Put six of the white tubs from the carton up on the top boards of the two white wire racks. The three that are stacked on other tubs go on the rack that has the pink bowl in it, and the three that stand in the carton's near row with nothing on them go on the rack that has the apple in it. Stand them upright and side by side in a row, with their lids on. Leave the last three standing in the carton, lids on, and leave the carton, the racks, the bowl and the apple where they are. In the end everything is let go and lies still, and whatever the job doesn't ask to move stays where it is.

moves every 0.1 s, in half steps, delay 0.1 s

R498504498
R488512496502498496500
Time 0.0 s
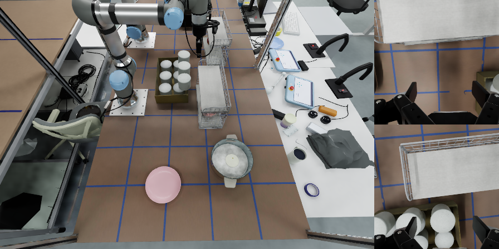C561 R516663462505600493492493401088 L519666592504600500499500400087

R476528490504498492500
R458544486506496488500
R442564483508494482500
R424584481508492478500
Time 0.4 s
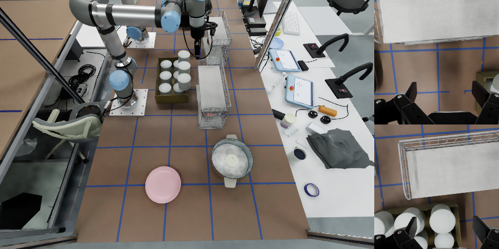C561 R513667461508600495493495400088 L519666592504600500499500400087

R410602481508490474500
R400616483508490472500
R392628487506488470500
R388634491504488468500
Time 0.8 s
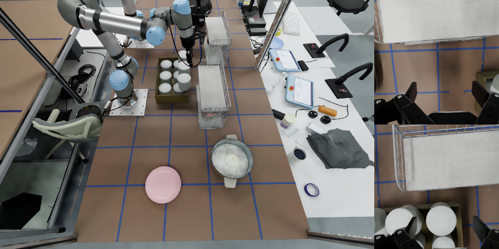C561 R502679459519598499497499400088 L519666592504600500499500400087

R390636495504488470500
R396632499502488470500
R406620503502490474500
R422602505500492478500
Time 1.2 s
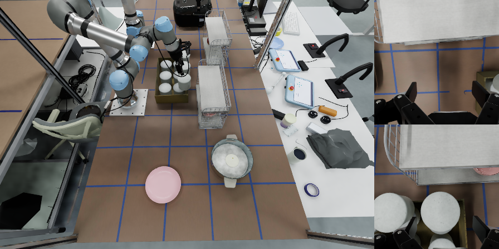C561 R489695458531595501502500400088 L519666592504600500499500400087

R442578505500494484500
R462550504500496490500
R478530502500498494500
R490514502
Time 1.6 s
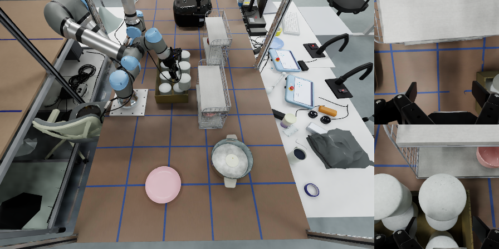C561 R483704459537593502504500400088 L519666592504600500499500400087

R496506502
R498502500
hold
hold
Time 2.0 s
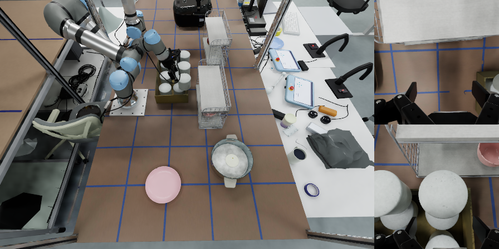C561 R482705459537593502504500400088 L519666592504600500499500400087

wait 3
R506512500
R510522502500500504500
R514530502
R510528502500500506500
R510528502
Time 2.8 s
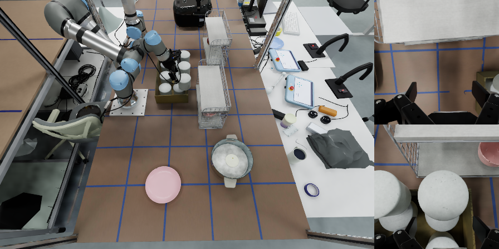C561 R483707459537593502504500400088 L519666592504600500499500400087

R510528502
R510528502
R510530500
R510528500
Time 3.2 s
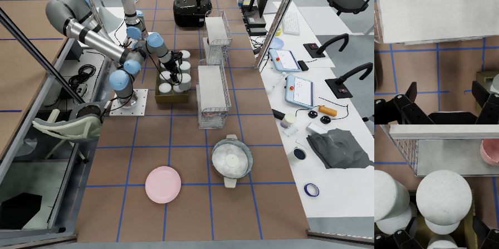C561 R485710459535593502504500400088 L519666592504600500499500400087

R508526500
R508524502
R506522502
R506520502
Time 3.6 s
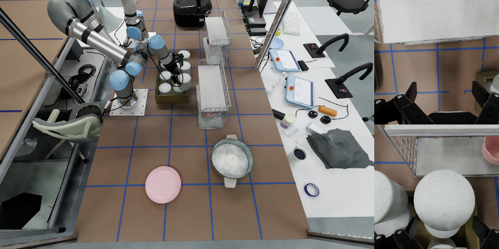C561 R486713459535594502504500400088 L519666592504600500499500400087

R506518502
R504516500
R504514500
R504514500
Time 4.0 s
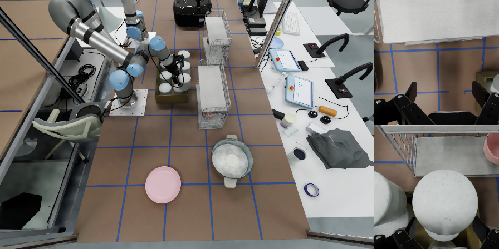C561 R486715459535594502504500400088 L519666592504600500499500400087

R504512500
R504512500
R502510502
R502510502
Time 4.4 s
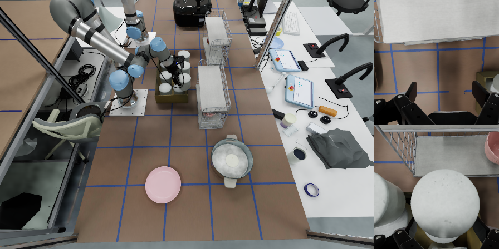C561 R487716459535594502504500400088 L519666592504600500499500400087

R502510502
R502510502
R502510500
R502510500
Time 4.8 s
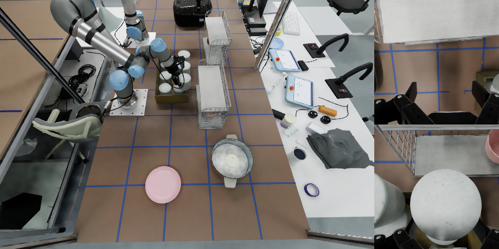C561 R487717459535594502504500400088 L519666592504600500499500400087

R502510500
R502510500
R502510500
R502508500
